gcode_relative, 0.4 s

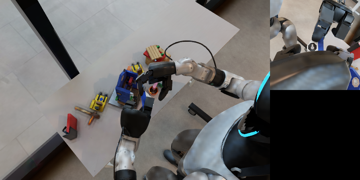R 251 -12 173, -37 77 -52, 74 58 33, 57, tips -22 52 131, -25 116 125, -51 43 53. L 240 18 163, 22 -82 -53, 2 -54 84, 11, tips 19 73 123, 14 86 122, 47 33 51. Camera 134 191 719, 28 -30 -91, -73 -68 0

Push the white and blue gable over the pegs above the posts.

T1 G91 G1 X4.7 Y-37.4 Z19.0 A0.0 B-0.2 C0.0 S63.0
T2 G91 G1 X1.4 Y-2.3 Z7.2 A-4.3 B2.9 C0.5 S0.0
